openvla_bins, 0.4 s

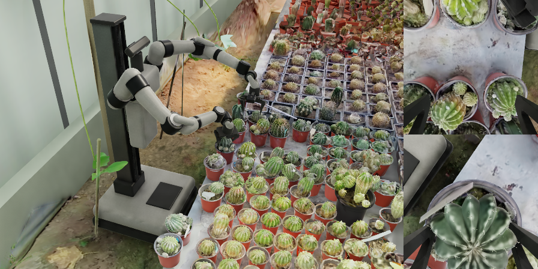R 125 37 2026, -10 65 75, 95 -17 28, 75. L 271 -125 2023, -7 93 35, -95 -17 25, 89. Camera 1299, 0 -83 -56

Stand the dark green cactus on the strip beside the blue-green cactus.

124 119 123 127 128 129 147 128 128 128 128 128 128 255
